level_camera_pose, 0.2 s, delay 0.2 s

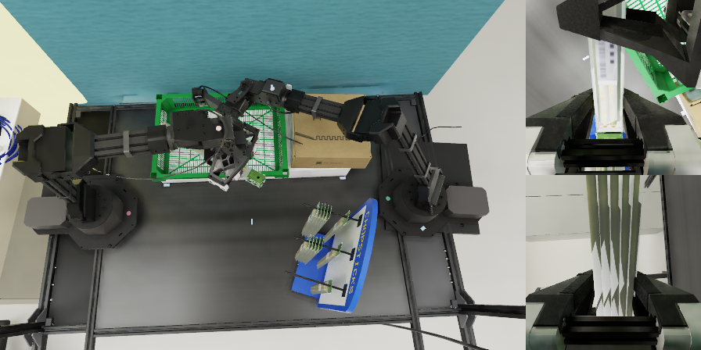R -130 800 319, -48 13 -87, 7 99 11, 27. L -60 802 293, 0 100 0, 50 0 87, 21. Camera 1032, 0 95 33, 100 0 0
R467700330452513413507599511027 L485701323500600500550500587021

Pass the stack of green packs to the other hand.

R467700330452513413507599511024 L485701323500600500550500587044
